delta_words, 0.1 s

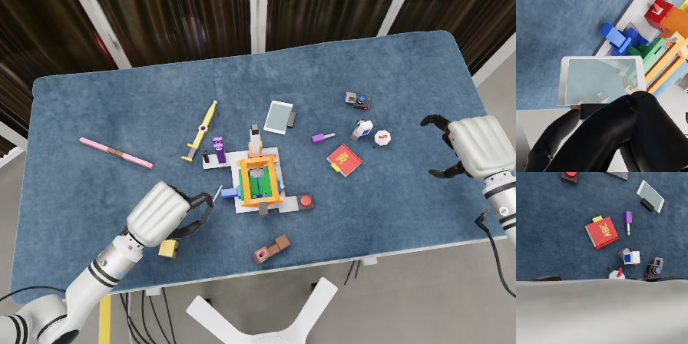R 335 583 273, -51 83 24, -22 -39 89, 86, tips -24 79 128, -34 149 136, -30 86 77, -42 86 60, -61 81 54. L -110 647 158, 73 68 5, 49 -58 65, 43, tips 12 90 118, 34 125 143, 31 83 84, 45 84 67, 61 81 58. Camera 760, 0 93 36, 100 0 0

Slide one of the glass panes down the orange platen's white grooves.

R right 0 tipaway 0 open 5t500501499i500500500r500500500 L left 3 up 6 away 12 tipnear 5 ccw 2 tipright 7 close 43t500500500
